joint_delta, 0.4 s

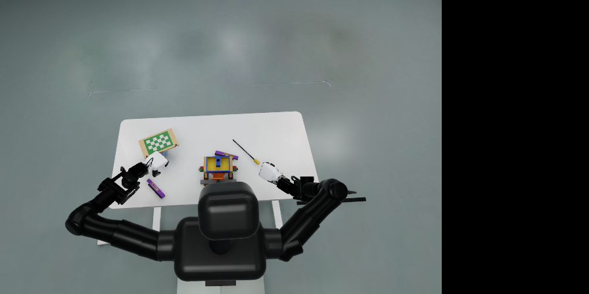R joints 99 -49 -62 102 -133 -22 -25, 384 -264 75, 11 -5 -99, 55 84 2, 30, tips -45 120 185, -47 172 203, -49 123 148, -68 130 138, -88 137 128. L joints -79 72 11 -103 103 -7 -5, 384 291 168, -9 -15 -99, 82 -57 1, 37, tips 36 109 189, 39 181 200, 43 125 148, 65 130 140, 85 134 133. Camera -90 -7 1309, 47 0 -88, -1 -100 0

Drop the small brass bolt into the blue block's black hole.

R455503498441518473499497 L501501500499500501501507t500501500i500500500
